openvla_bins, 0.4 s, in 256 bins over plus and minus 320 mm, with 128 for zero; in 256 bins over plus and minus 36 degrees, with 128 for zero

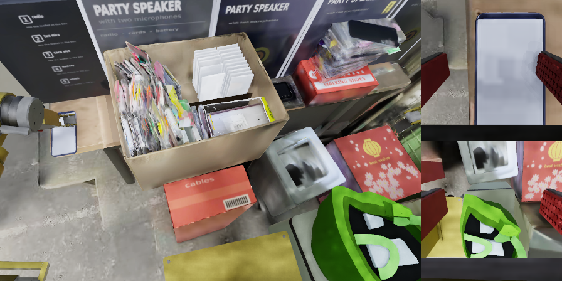R 507 -35 634, -10 42 90, 97 -17 19, 83. L -478 -46 781, -20 3 98, 96 -18 20, 81. Camera 749, 11 -43 -90

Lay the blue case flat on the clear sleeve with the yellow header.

128 128 128 128 128 128 255 131 128 129 128 128 128 254
